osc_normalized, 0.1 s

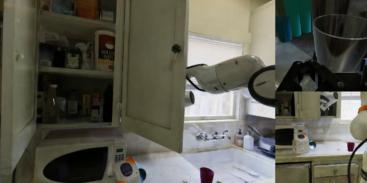R 827 -52 620, 95 12 -29, 12 -99 0, 74. Camera 90 512 746, 84 -55 -1, -55 -84 4

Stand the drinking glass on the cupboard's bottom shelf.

[0.007, 0.001, -0.020, 0.000, 0.000, 0.000, 0.23]
